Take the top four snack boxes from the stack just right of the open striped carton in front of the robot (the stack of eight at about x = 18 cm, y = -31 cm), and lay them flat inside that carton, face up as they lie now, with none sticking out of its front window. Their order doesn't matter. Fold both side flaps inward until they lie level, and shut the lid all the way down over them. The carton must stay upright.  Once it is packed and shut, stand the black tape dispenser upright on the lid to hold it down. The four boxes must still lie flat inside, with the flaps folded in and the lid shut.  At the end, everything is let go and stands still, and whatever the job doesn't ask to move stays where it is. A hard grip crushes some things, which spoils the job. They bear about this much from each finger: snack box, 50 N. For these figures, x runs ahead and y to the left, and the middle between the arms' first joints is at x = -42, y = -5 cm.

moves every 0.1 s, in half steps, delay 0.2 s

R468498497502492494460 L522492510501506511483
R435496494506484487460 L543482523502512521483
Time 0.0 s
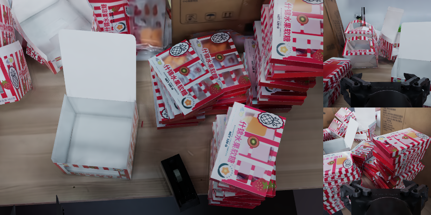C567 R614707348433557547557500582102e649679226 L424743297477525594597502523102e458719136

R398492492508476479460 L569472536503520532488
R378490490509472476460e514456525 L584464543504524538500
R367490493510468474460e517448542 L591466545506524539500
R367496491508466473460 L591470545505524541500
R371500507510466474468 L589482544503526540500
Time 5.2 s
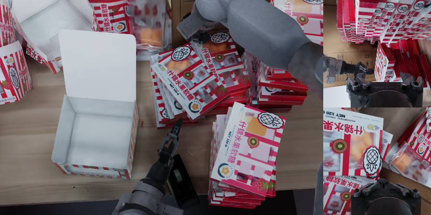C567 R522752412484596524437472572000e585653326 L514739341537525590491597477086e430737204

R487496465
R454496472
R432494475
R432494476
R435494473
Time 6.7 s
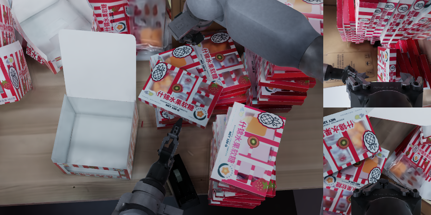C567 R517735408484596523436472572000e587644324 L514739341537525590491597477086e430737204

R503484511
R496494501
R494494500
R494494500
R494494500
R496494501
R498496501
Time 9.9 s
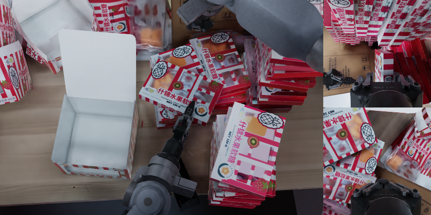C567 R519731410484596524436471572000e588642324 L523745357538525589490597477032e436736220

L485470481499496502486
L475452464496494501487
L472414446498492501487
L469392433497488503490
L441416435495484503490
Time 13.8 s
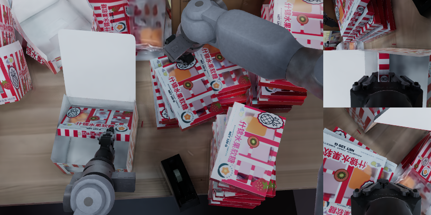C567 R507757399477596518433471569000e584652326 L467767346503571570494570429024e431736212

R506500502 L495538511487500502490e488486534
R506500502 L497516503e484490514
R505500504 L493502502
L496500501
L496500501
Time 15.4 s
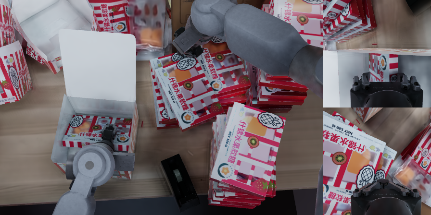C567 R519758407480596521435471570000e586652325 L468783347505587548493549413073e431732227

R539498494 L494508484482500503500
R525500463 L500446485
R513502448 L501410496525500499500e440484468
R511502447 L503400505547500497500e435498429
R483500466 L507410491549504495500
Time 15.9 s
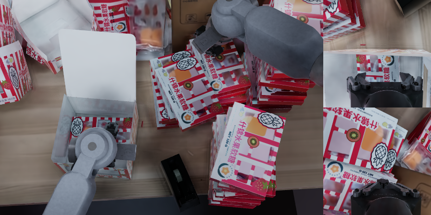C567 R530757405484596524437471572000e594650323 L465779345503590543493543410084e427727231

R454500481 L517410490550504493500
R434500485 L508406488552502494500
R436502484 L509402484550502493500e503524395
R441504481 L513396477547504495500e509520396
R441502481 L523388471548508493500
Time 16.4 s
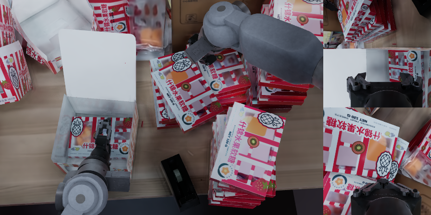C567 R522757400484595525437471572000e594649323 L465755344506560579494580440084e417729210

R475466501 L555428480534526491500
R508430523 L589474494519542493500
R519396551 L596498505512546495500
R511384557 L595510508509548496500
R503404549 L595512510509548496500
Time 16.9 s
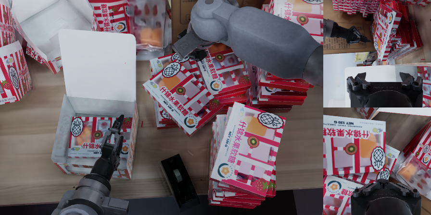C567 R519746403484596523436472572000e590646324 L483738342534534588489594467084e416729198

R499426539 L594512512509546496500
R499466518 L593528516507542496500
R496486507 L587548523505538495500
R495500496 L556564522501520498500
R495502496 L524568524
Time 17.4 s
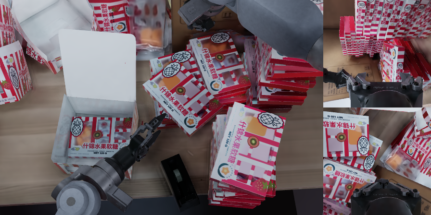C567 R520731411484596524437471572000e588640323 L508741345569524569483597483084e416729208

R495500496 L510544509
R495500496 L504518501
R494500498
R496500499
hold
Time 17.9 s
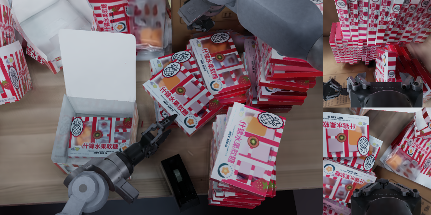C567 R520731411483596524437471572000e588640323 L511749348570525567482597483084e420730214

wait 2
L509506511
L515512521
L525512530
L530512533
L531510530
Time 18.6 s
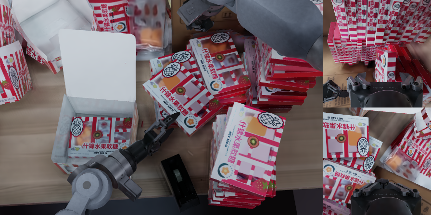C567 R519731411483596524437471572000e588640323 L514751351570525567482597483084e423731217

L525512528
L512508518
L502502507
hold
hold
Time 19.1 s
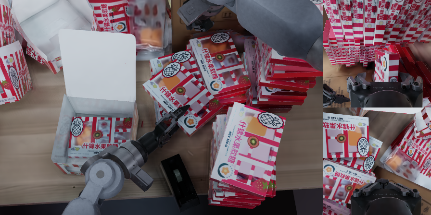C567 R519731411483596524437471572000e588640323 L520753356570525567482597482084e428732223

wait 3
L499496498500502500460
L497492497502502501460
L497486497502500501460
L497482495502500501460
L497482495502500501467
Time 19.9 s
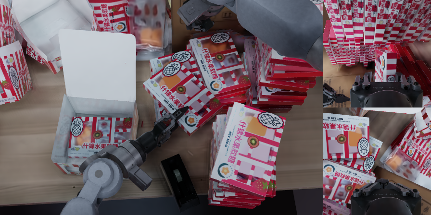C567 R519731411483596524437471572000e588640323 L519752356570525567482597483044e427731223

L497488495500500500480
L497468503498504499487e484486514
L496442513499506498487e482480528
L491402502502504499487
L490382478500500500490
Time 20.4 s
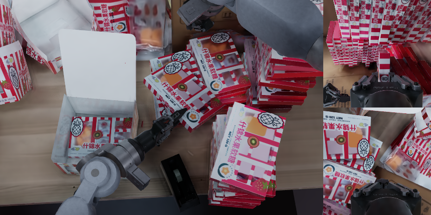C567 R519731411483596524437471572000e588640323 L518745357571525565481597483024e424730222

L480386445501486504490
L474396418502474507490
L463434410496466507490
L452452426496460507490
L430484455492458506490
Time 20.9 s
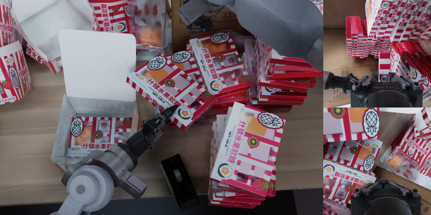C567 R519731411483596524437471572000e588640323 L508725344556532576480595475024e418728216

L420508475488458505490
R482518503498498501500 L399532496488458507490
R465536507497496503500 L397544504486462504490
R450554509496492505500 L393552509485466502490
R443560511495492505500 L394550514487468502490e520514481
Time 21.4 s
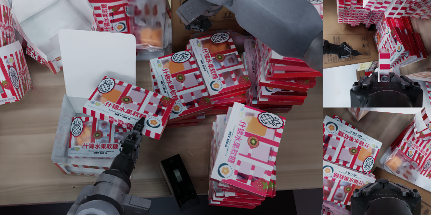C567 R516734411482596523436471571000e584643325 L485729340521544588487590458024e418730208

R455550512495494503500 L413538513491474504490e529520485
R464536510497496503500 L440526512492480500490
R485516510 L469510508496490499490
R495506503 L491500504e511506499
L501496502e511506497
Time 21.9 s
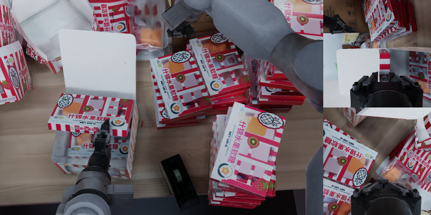C567 R506745413477596518433472569000e574650327 L466738342502551586495586449024e421732205

hold
hold
hold
R485516500 L501506498500500494490
R471536498 L501516498499500487490
R461564491 L496524499499500487490
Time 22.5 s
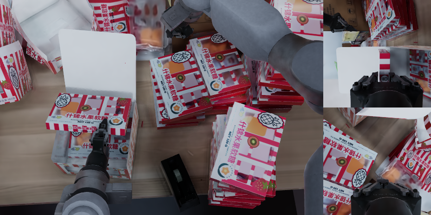C567 R505746413477596519433471569000e572652328 L466738342504551586497586449024e423733204

R459578490 L491528502498500491490e526514476
R478576490 L491530504498500499490e526514482
R496566493 L495530505
R508538477 L501534502500500508490
R509514455 L508542500498500514490
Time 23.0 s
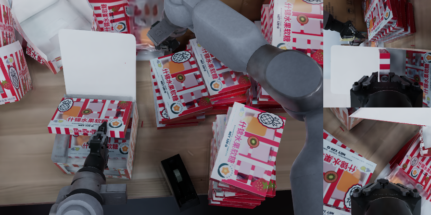C567 R498762411477595518433471569000e567658328 L465744343506551586501586449024e426735201

R506500443e544460498 L511562505487500509490
R504498443e536458498 L507576510478500504490
R507502446 L499576518476500504490
R507506448 L501576517476500504490e520504547
R503504468 L500566515479500502490e517502542
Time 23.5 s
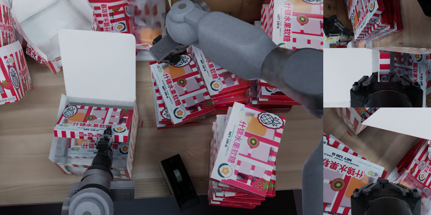C567 R499763400477595519434470569000e574654328 L466760344503562579495579438024e429736205

R502504486 L501554513482500503490
R505502497 L497528510491500502490
R504502499 L501508504
R504502499
R504502499
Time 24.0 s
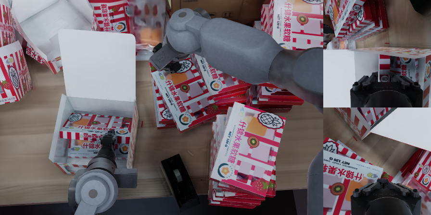C567 R499763396477595518433471569000e577652327 L466771346502571570494570429024e431736212

R504502499
hold
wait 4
R520502526 L501512504490504497540
R542502551502502499500 L501526511481508495540
R580500569505508495500 L496536507473504499540
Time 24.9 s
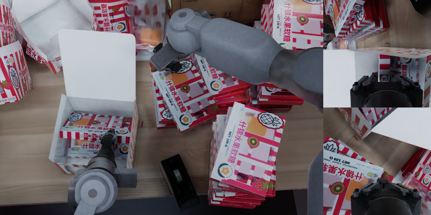C567 R500764397477596517433471568000e578653327 L467771347504573569493569428031e431735215

R605498563506510493500 L495548495468500501534
R603498556505512495500 L501552490466500503522e487472567
R582496546505510497500 L499556487465500505512e483464568
R548496505 L491534481467500505500
R530498469 L494514471466498503500
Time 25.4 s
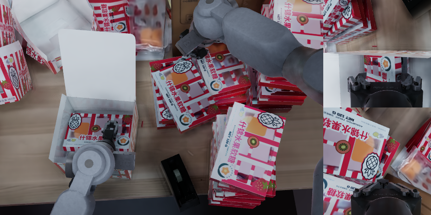C567 R523764411483596523436472572000e583653326 L467781346505588547492547412084e429730227

R514498452 L499454487500498500500e460474509
R511496453e539474486 L501408502534500497500e437486459
R482496470e507482496 L499406496548502499500
R455494483 L512420493551502496500
R437494488 L514430487550502493500
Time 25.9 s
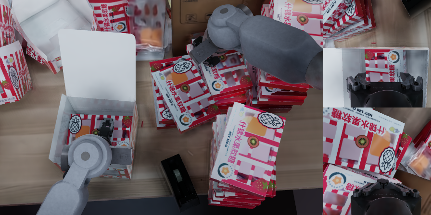C567 R528764402484596523437472573000e590650324 L464769345503583555493555417084e421726227

R434494490 L506426487550502493500
R437498486 L506408479549502495500
R440500485 L504392470547502495500e509516394
R475470501 L545420480535520493500e509510426
R508438517 L582462490523538494500
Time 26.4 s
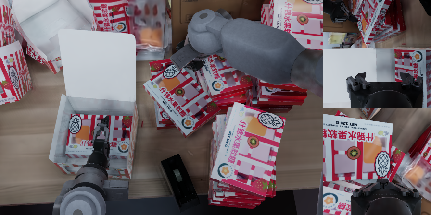C567 R514764399484596524437471572000e585648325 L466745343508549587495587451084e417729205

R520402541 L596498505512546495500
R514388548 L599524511505548497500
R507388548 L599528518502548499500
R510394546 L603528517502548501500
R507418535 L595546523502542501500
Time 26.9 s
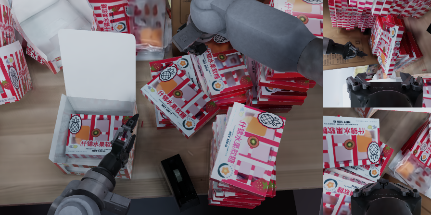C567 R518744406484596523436473572000e586642324 L491742344546536581483593468084e417730203

R501434527 L588564527502536499500
R496466513 L554576524498520499500
R493484509 L521574521496504501500
R493494502 L506546510
R491494502 L504520501
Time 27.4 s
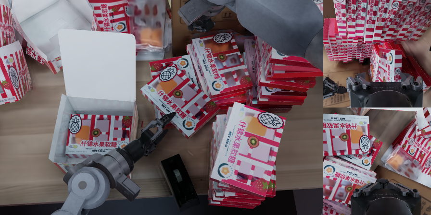C567 R521732411484596524437472572000e586637323 L509753350566534567476594476084e420730216

R491494502 L501508498
R493496502 L503506497
R498498501 L503506497
L503506497
L503504497
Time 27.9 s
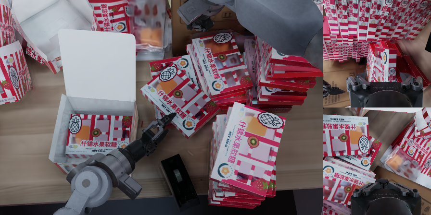C567 R520731411483596524437471572000e586637323 L510755350566534567476594475084e422730217

L501504498
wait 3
L511508505
L524514511
L531514521
L528512533
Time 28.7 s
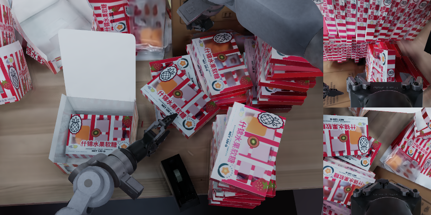C567 R520731411483596524437471572000e586637323 L513758351566535567476594475084e424731218

L523512536
L520514531
L509508519
L502500509
L496496505
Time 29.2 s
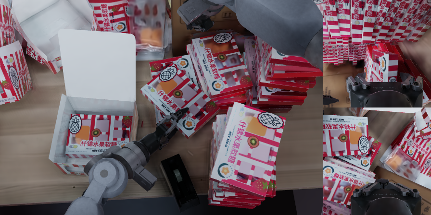C567 R520731411483596524437471572000e586637323 L519761357566535567476594475084e429732224

L497494503
L497494503
L497494503
L497496503
L499498502
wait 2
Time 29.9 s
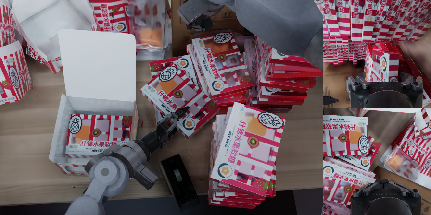C567 R520731411483596524437471572000e586637323 L519761357566535567476594475084e429732224

hold
L498492499502500501460
L497484497504500499460
L493478494505500497460
L494478492505500497460
L496480493505500497466
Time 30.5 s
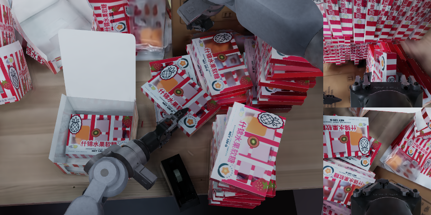C567 R520731411483596524437471572000e586637323 L518758357566533568476594477044e428732224

L498480493503500497479e483494495
L509468507500494500487e495494511
L523446523499490502487
L532402513498482501487
L523376500495474503490
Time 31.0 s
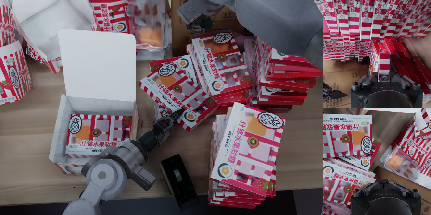C567 R520731411483596524437471572000e586637323 L518751359562532571477595477024e427731223

L501376454496474501490
L478398415496474501490e477500473
L452444393495472503490e460500445
L447464387497474503490
L423494412493474502490
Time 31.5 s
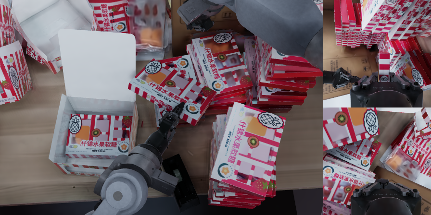C567 R520731411483596524437471572000e585637323 L512729347539540583482592465024e427732221

L402506443493472502490
R484526504499496502500 L381516487493470504490e501510444
R466550509497494503500 L382520512491472502490e516514459
R454582508495494503500 L383524531492474500490
R446592514495492505500 L386526536493476502490
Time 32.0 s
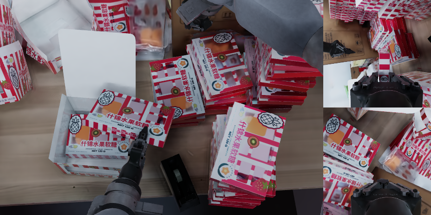C567 R516735412481596523436471571000e582640324 L486732336515547587489588454024e423733207

R457578511495494505500 L409526528495482503490e511508491
R470558510495498503500 L432520520496486501490e522514490
R488528507 L469518506496492499490
R498512501 L491506502
hold
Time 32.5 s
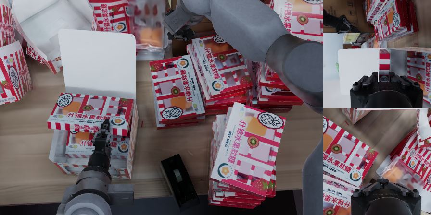C567 R506751414477596518433471569000e571650328 L465737342502550586495586450024e425734205

hold
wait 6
R482518497 L501508502500500494490
R464536496 L505516504499500487490
R448562492 L499524504499500489490
R444574492 L495526503498500491490e523512479
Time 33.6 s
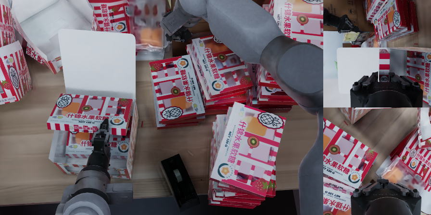C567 R503754414477596518433471569000e567654328 L467739343504550586500586450024e426735203

R467574491 L491530502499500498490e521512483
R490566493 L493530502498500501490
R504536480 L499540504497500510490
R501512459 L507548504498500516490
R498498448 L513572506489502509490
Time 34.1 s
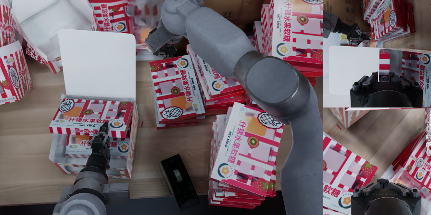C567 R495770410477596518434471569000e561661328 L465746344504551586499586449024e430737201

R497496445e533454501 L507588510482502503490
R497500443e525456499 L497580512483500501490e517506519
R503500445 L497568510487500502490e513504518
R504500449 L496536507493498502490
R501502452 L496510505
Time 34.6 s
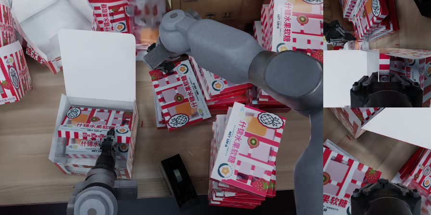C567 R495770398477596518434471569000e568655328 L467765345502561579495579439024e432738203

R501500473 L499496504
R503500490
R506498502
R505498504
R505500504
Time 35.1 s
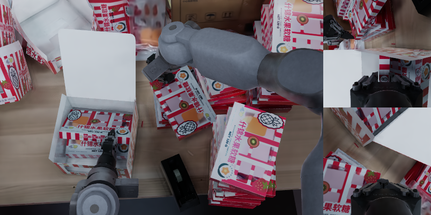C567 R494770391477596517434471569000e571652328 L467766345501562579495578438024e433738204

R503500503
hold
hold
hold
hold
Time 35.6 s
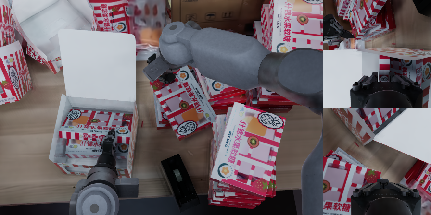C567 R495770392477596518434471569000e572652328 L467766346501562579495578438024e432737206

R523500527502500499500 L501508504488504497540
R549500554 L502514509478508496540
R592502566504508495500 L496518513475506499540
R621504566506512493500 L498534506471502500534
R609504554504510493500 L500542500468500501522
R591500547504508495500 L501542498468500501512e483472568
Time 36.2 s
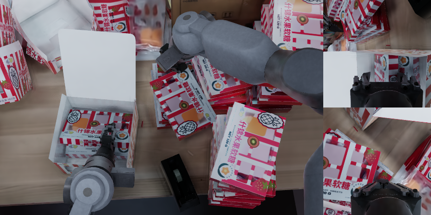C567 R511770403480596522435471570000e576652327 L467771347505575566493566425073e431735216

R553500503 L500530492468502501500e472464569
R535502466 L492518485469500506500
R515502446 L492502483478500504500
R515500448 L501490484485500500500e471466535
R476500462 L499464489513500498500e451482482
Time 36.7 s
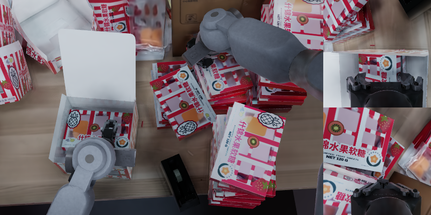C567 R525770403484596525437471572000e584650326 L467776344504590544492544411085e427729228

R437502474 L492438498540500499500
R412500475 L507434491547502497500
R416502472 L511432497547502495500
R464468494 L505424495550502493500
R508432515 L504418487547500495500
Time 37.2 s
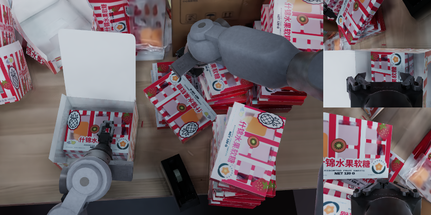C567 R513769397484596525437471572000e583647326 L466761345505573569493569428085e421729217

R527392543 L517408478545506494500e507516404
R523378550 L530398473543514494500e506510412
R516376552 L565450483522530496500
R515380550 L597496496502544499500
R511406541 L606520507495548503500
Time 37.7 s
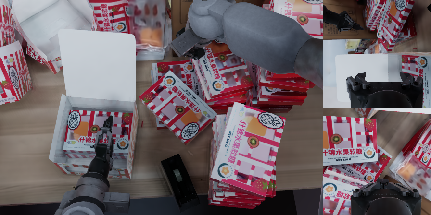C567 R518746405484596523436472572000e584639324 L474741341518543589491591458085e419731200

R508428531 L601524510495546503500
R501464513 L605530511495548503500
R496486505 L605534511495548503500
R494500498 L582562519496534501500
R495500496 L560588523496520501500
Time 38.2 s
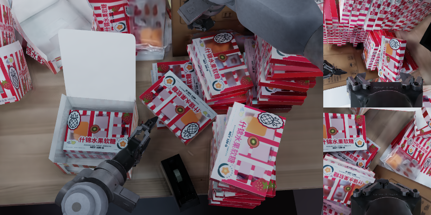C567 R520731411484596524437471572000e584634323 L503746343554546570471589464085e419730210

R495502496 L533594516495508503500
R495502496 L515572513
R497502497 L505538505
L503518497
L503504497
